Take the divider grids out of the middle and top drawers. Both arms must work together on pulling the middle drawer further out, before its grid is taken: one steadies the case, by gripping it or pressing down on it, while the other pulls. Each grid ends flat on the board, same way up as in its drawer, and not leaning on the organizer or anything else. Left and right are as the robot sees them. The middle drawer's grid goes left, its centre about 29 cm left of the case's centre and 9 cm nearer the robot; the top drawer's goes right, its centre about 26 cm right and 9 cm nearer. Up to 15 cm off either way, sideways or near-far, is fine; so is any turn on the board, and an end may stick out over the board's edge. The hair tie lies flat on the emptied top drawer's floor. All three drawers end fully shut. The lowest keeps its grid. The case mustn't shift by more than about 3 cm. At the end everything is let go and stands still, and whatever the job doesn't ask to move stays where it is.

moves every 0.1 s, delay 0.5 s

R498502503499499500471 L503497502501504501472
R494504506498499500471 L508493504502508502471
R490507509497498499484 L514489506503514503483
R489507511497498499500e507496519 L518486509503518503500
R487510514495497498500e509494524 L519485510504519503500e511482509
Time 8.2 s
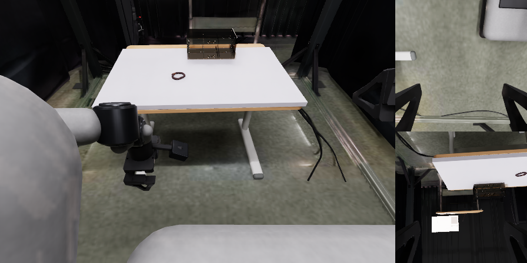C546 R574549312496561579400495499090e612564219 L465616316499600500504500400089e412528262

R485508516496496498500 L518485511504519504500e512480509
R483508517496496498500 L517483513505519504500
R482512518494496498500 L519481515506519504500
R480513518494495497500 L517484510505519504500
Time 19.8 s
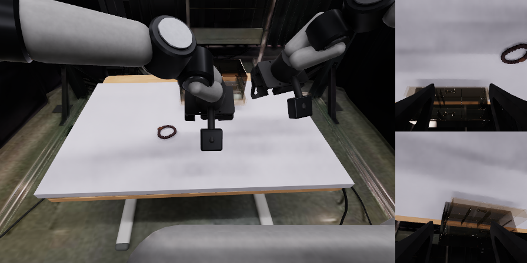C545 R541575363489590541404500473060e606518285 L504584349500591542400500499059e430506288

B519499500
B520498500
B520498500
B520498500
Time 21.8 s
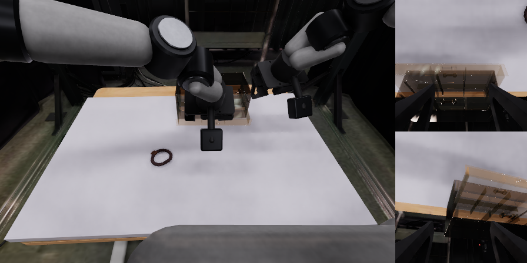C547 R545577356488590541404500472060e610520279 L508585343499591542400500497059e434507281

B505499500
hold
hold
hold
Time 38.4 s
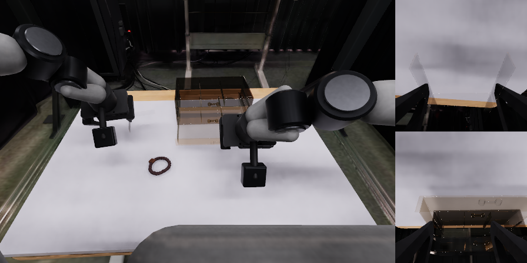C547 R524593330498586550400499497060e610534278 L444597350492593535402500479072e419511262

R490512501e484489513 L499513501
R491509503e485486511 L500512500
R495504502 L500508500
R497501500 L500506500
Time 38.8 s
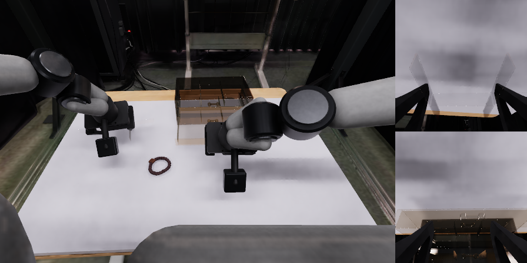C547 R517599330499587550400500498060e603529286 L442606351492593535402500478072e418515265

R498501500 L500505500
Re495491502 L500506500
Re494489502 L500507499
L500507499
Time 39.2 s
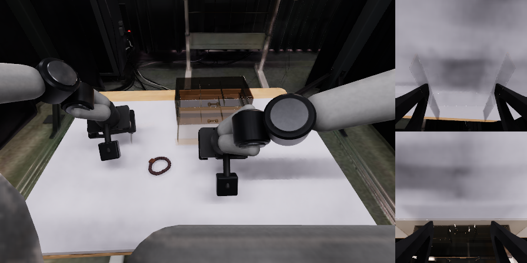C547 R513603331499587549400500497060e598526291 L441610351492593535402500478072e418516267

R500502498 L500506499
R500502499 L500504500
hold
hold
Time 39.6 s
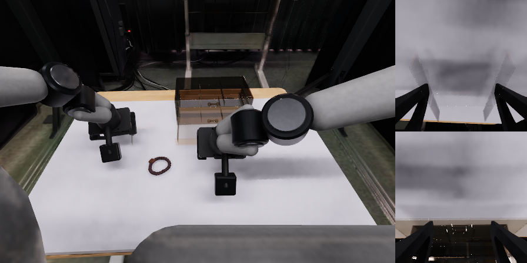C547 R513603331498587550400499497060e597524291 L441612351492593535403500478072e418517267

hold
hold
hold
hold
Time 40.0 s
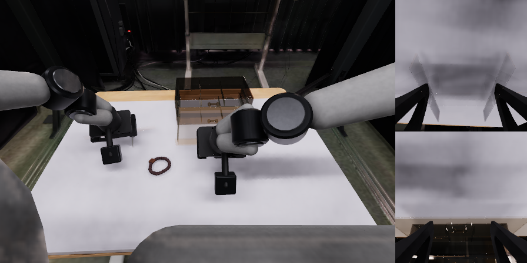C547 R513603331498587550400500497060e596523291 L441614351492593535403500478072e418518268

L500500500500500500519
L500500500500500500519
L500500500500500500513
hold
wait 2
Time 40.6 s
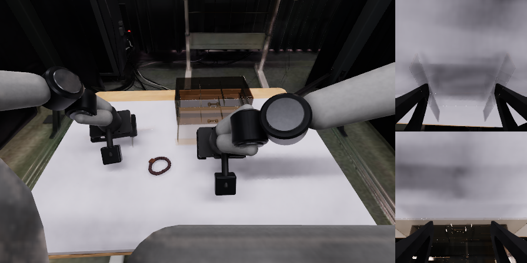C547 R513603331498587550400500497060e596523291 L441614351492593535402500478075e418518268

hold
R502506510 L500488499499500500500
R503512520500501500500 L500476498497500499500
R501508532 L506469491495500499500
R497502537 L507466489496499500500
R498500529 L506473489
R498499527 L514483482497501500500
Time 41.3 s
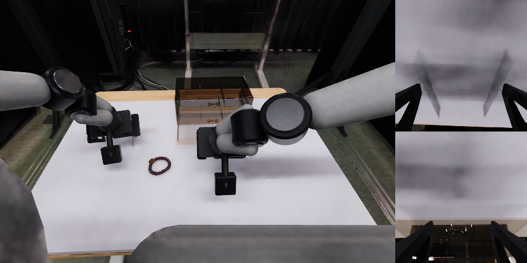C547 R513604331498587549400500497060e595523292 L441614351492593535402500478089e418518268

R498500527 L518488474495500500500
R499499533 L524489469494500499500
R499499520e490495506 L512493480496500500500
R499499519e490495506 L511493481497500500500
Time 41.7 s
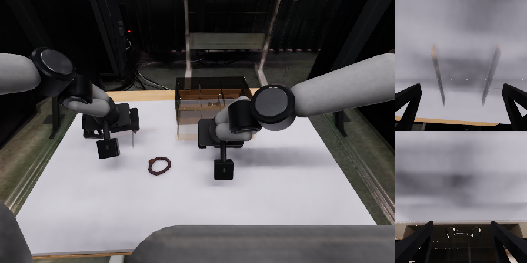C547 R514606343499587549400500498060e592523295 L444606348493596529403500477089e419514265

R498500520 L514492478496499500500
R499496524 L518492475496500500500
R499497519 L513492483
R499498514 L508494486498499500500
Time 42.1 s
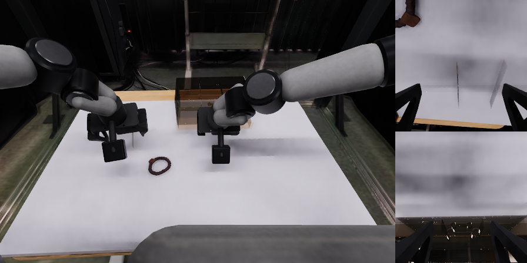C547 R513606353498587549400499498060e589523297 L452601339495597524402501478089e419511261

R500498512 L506494488
R500499510 L506495489498499500500
R500499508 L505496490
R500498507 L503496493
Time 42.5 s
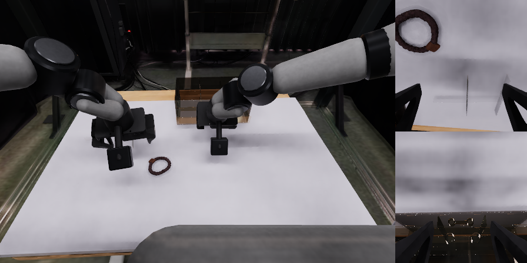C547 R513607360499587549400499498060e585522300 L458599331496598520402500479089e419509257

R500498508 L501497495
R500498509 L500497497
R500498509 L499498497
R500498509 L499498498
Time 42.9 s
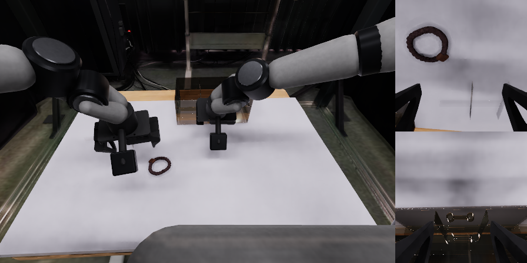C547 R512607363499587549400499498060e584522301 L461598327497598517402501479089e419508255

R500498508 L499498498
R501498506 L499498498
R501498504 L499498498
R501498504
